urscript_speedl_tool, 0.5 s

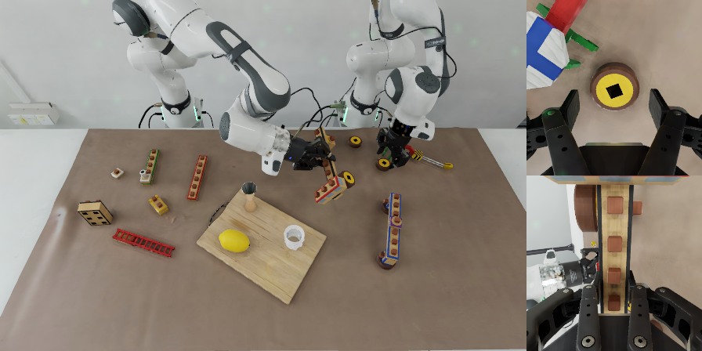R 201 720 581, 86 50 7, -50 87 -4, 32. L 448 860 700, -1 100 1, 37 2 -93, 70. Camera 897, 0 81 59, 100 -1 0

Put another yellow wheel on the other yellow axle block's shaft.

speedl(in_tool([0.000, 0.000, -0.001, 0.00, 0.00, 0.00]), a=5) # right
rq_move(254) # right
speedl(in_tool([0.001, -0.002, 0.002, -0.01, 0.00, 0.00]), a=5) # left
rq_move(52) # left
